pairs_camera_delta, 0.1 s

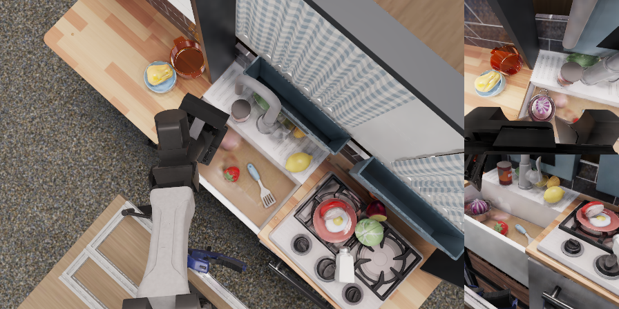R -80 -41 855, 23 -50 84, 88 47 4, 57. Camera 879, 0 -8 -100

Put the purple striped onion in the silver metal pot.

position x=+4 y=+21 z=-34 rotation rx=-2.8 ry=+0.6 rz=+1.5 grip=-1
